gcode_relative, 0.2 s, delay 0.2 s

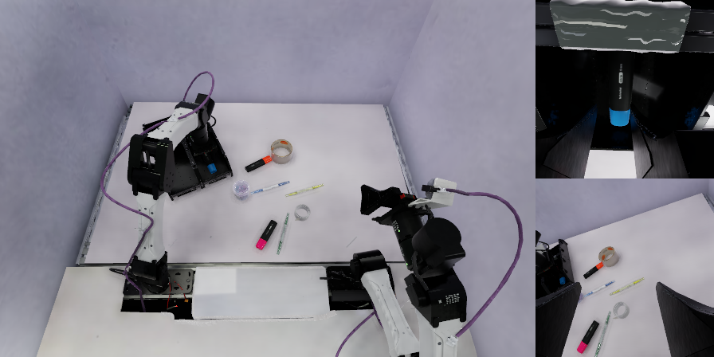R 136 -286 337, 100 4 -9, 1 -93 -38, 82. L 436 199 46, 18 11 -98, 45 -89 -2, 36. Camera -183 2 942, 51 -3 -86, -2 -100 2

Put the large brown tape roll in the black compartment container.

T2 G91 G1 X2.8 Y-42.6 Z19.7 A-1.5 B-3.3 C-11.0 S35.1
